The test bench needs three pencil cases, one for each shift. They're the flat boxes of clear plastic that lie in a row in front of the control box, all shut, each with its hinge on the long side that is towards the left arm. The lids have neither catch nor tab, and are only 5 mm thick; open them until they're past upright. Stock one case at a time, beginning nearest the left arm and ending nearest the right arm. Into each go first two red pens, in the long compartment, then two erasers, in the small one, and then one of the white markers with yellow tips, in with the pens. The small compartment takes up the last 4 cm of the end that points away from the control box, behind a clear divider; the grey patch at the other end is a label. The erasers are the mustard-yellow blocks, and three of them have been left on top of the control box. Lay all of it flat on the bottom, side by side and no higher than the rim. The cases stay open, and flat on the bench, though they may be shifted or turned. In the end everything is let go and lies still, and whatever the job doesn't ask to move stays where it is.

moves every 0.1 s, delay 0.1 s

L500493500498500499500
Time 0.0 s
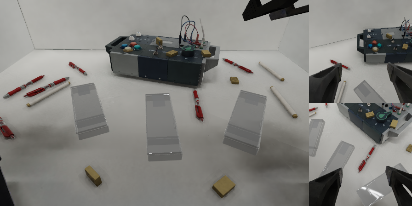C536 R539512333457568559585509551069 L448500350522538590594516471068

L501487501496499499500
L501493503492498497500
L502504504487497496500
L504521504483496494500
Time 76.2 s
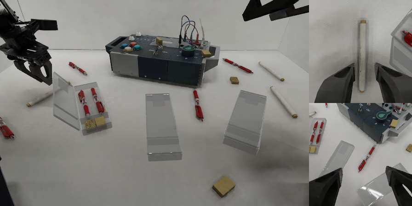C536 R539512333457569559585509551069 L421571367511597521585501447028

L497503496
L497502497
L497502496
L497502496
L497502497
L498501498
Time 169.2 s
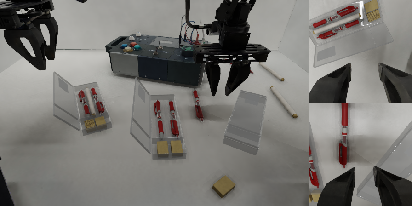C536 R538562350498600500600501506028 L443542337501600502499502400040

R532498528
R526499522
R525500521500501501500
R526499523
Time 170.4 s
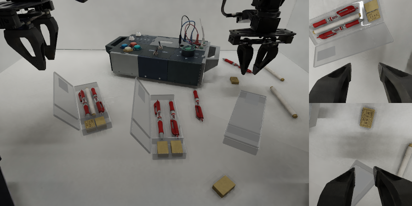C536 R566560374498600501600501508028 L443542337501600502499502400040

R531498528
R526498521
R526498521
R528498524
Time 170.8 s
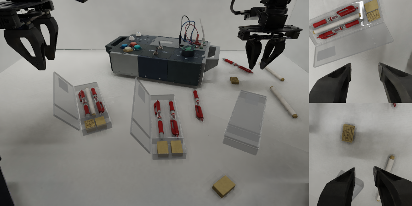C536 R574560381499600500600501508028 L443542337501600502499502400040

R531497529
R526497522
R527497522
R528497525501499501500
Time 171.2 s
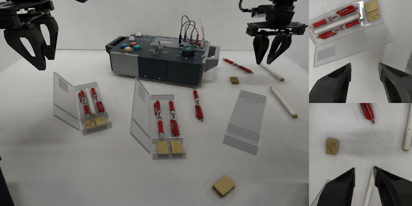C536 R584560390499600500600501508028 L443542337501600502499502400040

R532496529
R527496521
R527496522
R528496525
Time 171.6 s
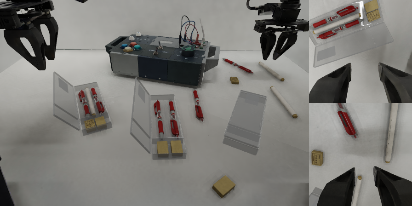C536 R593559398498600500600502509028 L443542337501600502499502400040

R530496527
R527496521
R520503515
R513509512
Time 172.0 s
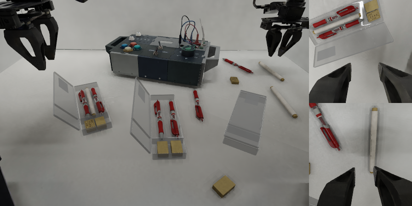C536 R600560404498600500600502509028 L443542337501600502499502400040

R509511510
R508509509
R508506508
R508504507
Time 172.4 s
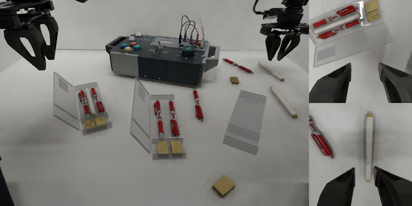C536 R602565406498600499600502509028 L443542337501600502499502400040

R508503506
R507503506
R507502507
R506502506
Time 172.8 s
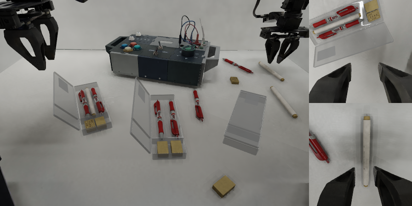C536 R604568408498600499600502509028 L443542337501600502499502400040

R506499505
R505497504
R504495504
R504495504
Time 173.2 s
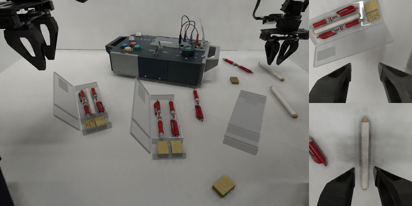C536 R604569408498600499600502509028 L443542337501600502499502400040

R504495503
R504496502
R502496502
R501497502
R500497502
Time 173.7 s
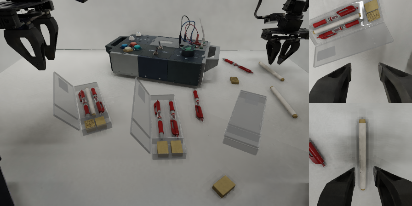C536 R605569408498600500600502508028 L443542337501600502499502400040

R500497501
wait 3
R500498501
R500498501
hold
R500498501
hold
R500506500
R499510501500499500500
R499514500
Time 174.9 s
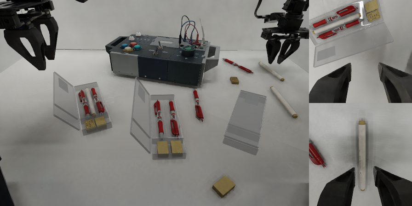C536 R606568409498600501600502508028 L443542337501600502499502400040

R499517499
R498519497
R498521496
R498520496
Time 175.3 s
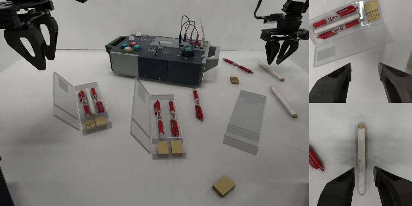C536 R606570410498600503600501509028 L443542337501600502499502400040

R498520495
R498519495
R498518495
R498516495
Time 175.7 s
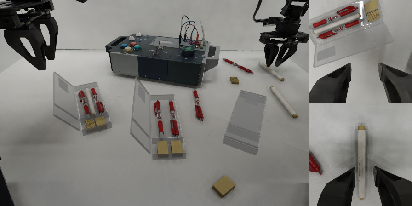C536 R606572410498600503600502509028 L443542337501600502499502400040

R498514495
R498512495
R498512495
R498512495
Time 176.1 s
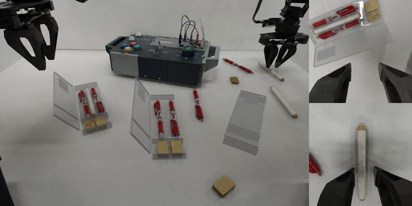C536 R606573410498600502600502509028 L443542337501600502499502400040

R498510496
R498506497
R499504498
R500502498
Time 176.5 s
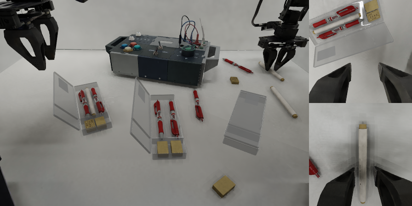C536 R605576409498600501600502509028 L443542337501600502499502400040

R500502498
hold
hold
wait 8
R500499500500500500472
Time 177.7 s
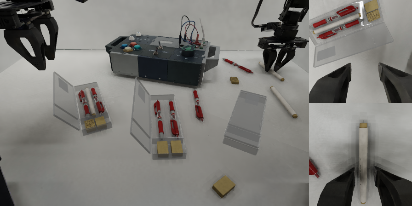C536 R605576409498600501600502509028 L443542337501600502499502400040

R500499501500500499472
R500500500500500500485
R500499500500500500489
R500500500500500500489
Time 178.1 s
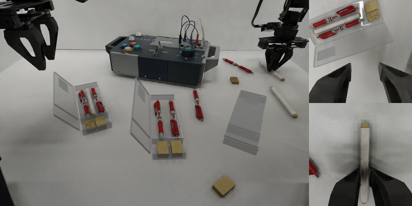C536 R605576409498600500600502509011 L443542337501600502499502400040

R500500500500500500489
R499491499
R498482498
R493467495
R488452495
R477443490
R466441485
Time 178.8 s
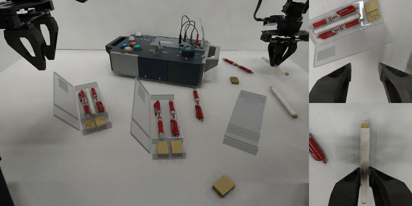C536 R603568406497600498600503508011 L443542337501600502499502400040

R461455482
R461470481
R463480479
R475486487
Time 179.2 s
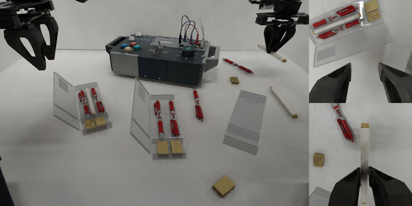C536 R591555399497600499600503509011 L443542337501600502499502400040

R475488487502501499490
R472491483
R465489481
R472491487
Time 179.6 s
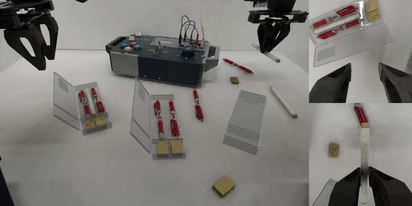C536 R582553393498600499600502507011 L443542337501600502499502400040

R472492486
R472492483
R466491480
R473492487
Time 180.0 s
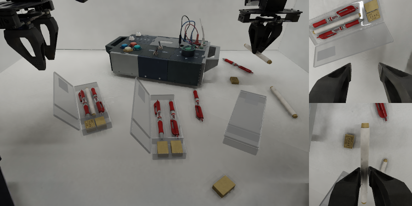C536 R571550386498600499600502507011 L443542337501600502499502400040

R472493486
R471493482501501500490
R466492479
R473494486
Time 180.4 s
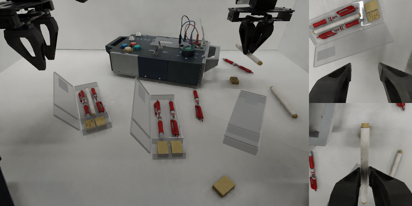C536 R561548380498600500600502506011 L443542337501600502499502400040

R473495485
R471495482
R465494478
R473495484
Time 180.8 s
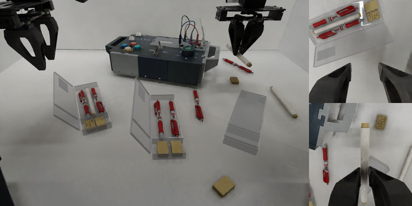C536 R553547375498600500600502506011 L443542337501600502499502400040

R474495484
R472495482500501500490
R465494479
R473496483
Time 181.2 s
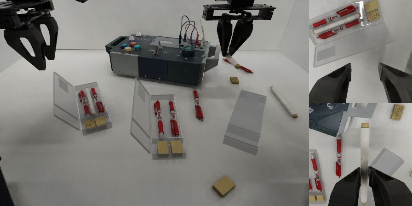C536 R541545368498600500600502505011 L443542337501600502499502400040

R474496483
R472496481
R466494478
R473496482
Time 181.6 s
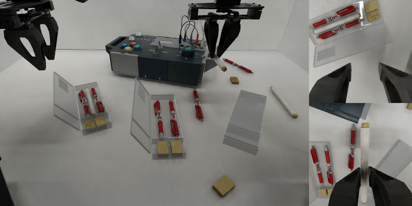C536 R533544363498600500600502505011 L443542337501600502499502400040

R474498483
R472500482
R466500477
R474501482
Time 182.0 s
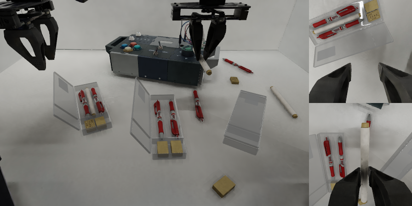C536 R521543355498600500600502505011 L443542337501600502499502400040

R479512486500500500490
R479522487
R476531484
R482524487
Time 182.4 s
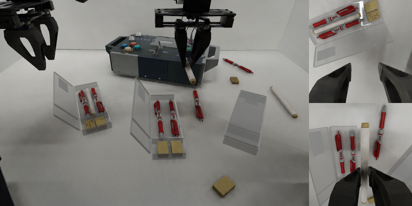C536 R515546351497600501600503504011 L443542337501600502499502400040

R485527488
R486533489
R484537487
R486529489
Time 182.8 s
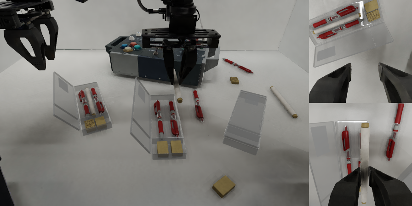C536 R509555348496600501600504504011 L443542337501600502499502400040

R492527492
R496525496
R498525496499501498490
R499522496
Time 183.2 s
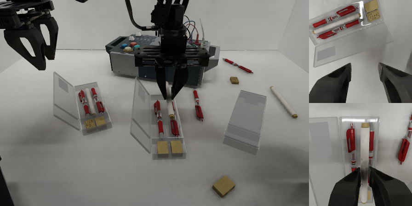C536 R506564346497600501600503504011 L443542337501600502499502400040

R499518496
R499515497
R499513497
R499513497
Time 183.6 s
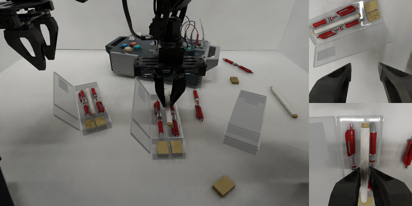C536 R505568345497600500600503503011 L443542337501600502499502400040

R499513497
R499513496
R499510496
R500507497
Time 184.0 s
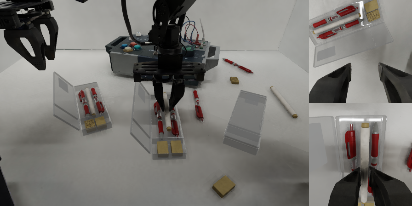C536 R505571345497600500600503503011 L443542337501600502499502400040

R500505497
R500505497
R501504497
R501504497
R500503497
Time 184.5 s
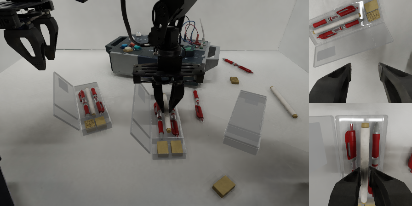C536 R505572345498600500600502504011 L443542337501600502499502400040

R501502498
hold
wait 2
R500500500500500500514
R500500500501500500507
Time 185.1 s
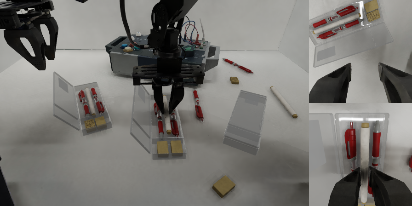C536 R505572344498600500600502504012 L443542337501600502499502400040

R500500500500500500505
hold
hold
hold
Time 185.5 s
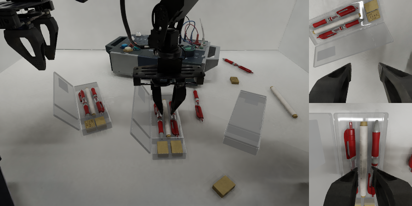C536 R505573344498600500600502504019 L443542337501600502499502400040

hold
R503489500
R506479499
R519475498500506500500
R531477498500512498500
R531484499499513498500
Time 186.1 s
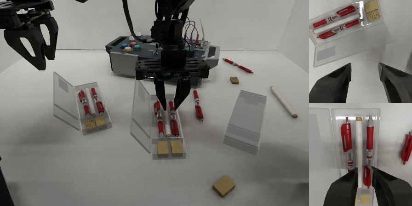C536 R508568343499600499600501502019 L443542337501600502499502400040

R536489499499513497500
R539492497499513497500
R543493497500514497500
R545494496500514497540
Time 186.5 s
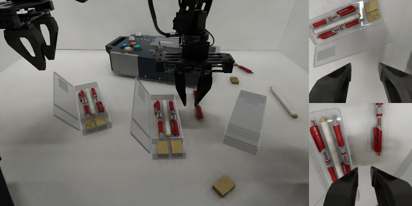C536 R521564342503600498599497487019 L443542337501600502499502400040

R545494495500514497540
R544495495500514497536
R544496495500515496517
R543498495499515496507
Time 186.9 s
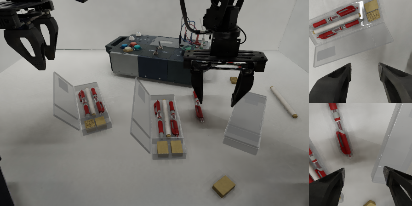C536 R536563340506600497596494471064 L443542337501600502499502400040

R538500495499513496500
R528500497500510497500
R519507498500507498500
R513512498500506498500
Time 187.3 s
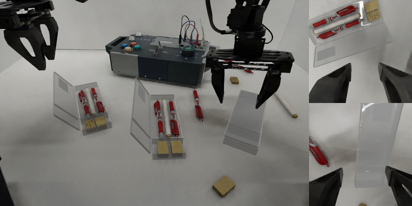C536 R548562339509600495591490459067 L443542337501600502499502400040

R510515498500505498500
R510515497499504498500
R508513498499504499500
R508512498499504499500
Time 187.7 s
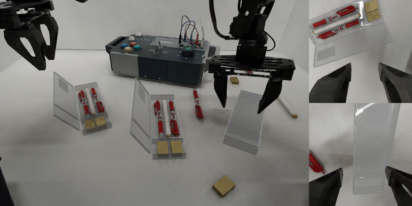C536 R550567339510599496589490455067 L443542337501600502499502400040

R508511498499504499500
R508511497499504498500
R508511497499503498500
R506508497
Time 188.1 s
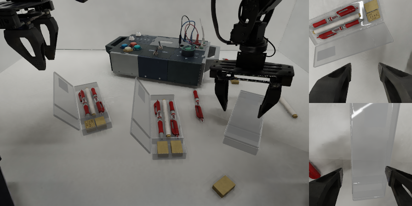C536 R551569339510599496587489453067 L443542337501600502499502400040

R505505497
R505503497
R505503497
R505503497
R505503497
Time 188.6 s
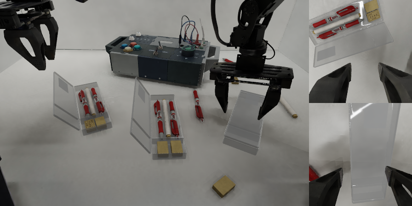C536 R552570339510599496587489452067 L443542337501600502499502400040

R504502498
R502501499
hold
hold
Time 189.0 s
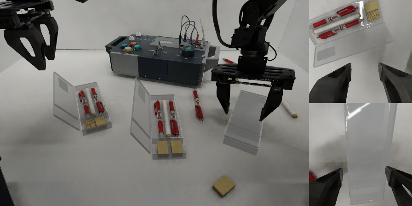C536 R553571339511599495587488451067 L443542337501600502499502400040

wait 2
R504500501
R508499503
R508499504
R507499504
R507499504
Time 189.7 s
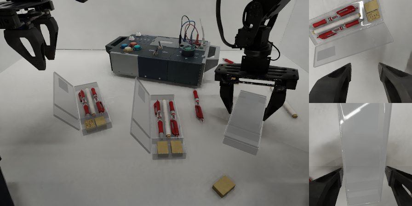C536 R556571339511599494586487450067 L443542337501600502499502400040

R507499504
R505499503
R505499503
R506499504
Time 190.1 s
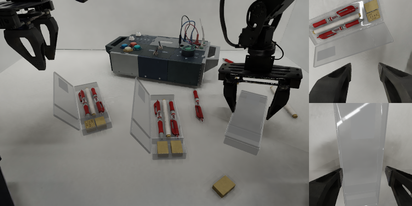C536 R558571340511599494586487451067 L443542337501600502499502400040

R505499504
R503499503
R500499502
R499499502
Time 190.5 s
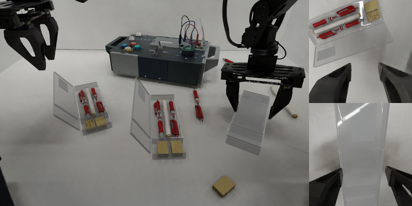C536 R559571341511599494586487450068 L443542337501600502499502400040

R499499502
R499499502
R499499502
R500499502
R500499501
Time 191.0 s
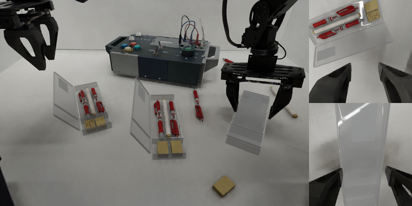C536 R559571341511599494586487451068 L443542337501600502499502400040

R500499502
R499499501
R500501500500501501500
R501503499500502501500
R502504499501502502500
